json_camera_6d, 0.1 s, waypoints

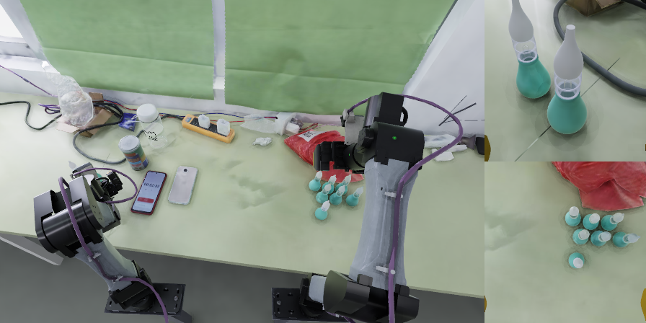R 243 -1 670, -1 10 99, 100 4 1, 93. L -498 69 925, -53 -38 76, 82 -48 33, 92. Camera 871, 1 -57 -82
{"right": {"position": [0.243, -0.001, 0.670], "rotation": [0.041, -0.994, 0.104, 0.999, 0.042, 0.005], "gripper": 0.093}, "left": {"position": [-0.498, 0.069, 0.925], "rotation": [-0.238, -0.791, -0.564, 0.816, -0.477, 0.326], "gripper": 0.092}}

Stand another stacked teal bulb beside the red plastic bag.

{"right": {"position": [0.243, -0.001, 0.670], "rotation": [0.041, -0.994, 0.104, 0.999, 0.042, 0.006], "gripper": 0.093}, "left": {"position": [-0.508, 0.063, 0.938], "rotation": [-0.231, -0.789, -0.569, 0.817, -0.475, 0.327], "gripper": 0.093}}
